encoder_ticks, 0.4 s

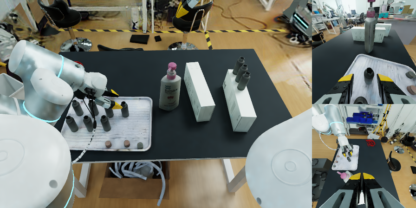R joints -137 65 3 97 -11 31 11, 825 -58 401, -1 57 -82, 100 2 0, 0. L joints 103 69 42 126 20 81 10, 677 183 98, 25 -65 -72, -94 -34 -2, 56. Camera 125 32 757, 63 -1 -78, -1 -100 1
491,2789,2084,3156,1920,2401,2175,0,3224,2834,2526,3481,2275,2974,2164,56

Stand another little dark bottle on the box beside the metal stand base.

491,2789,2084,3156,1920,2401,2175,0,3169,2764,2576,3466,2276,3049,2150,17
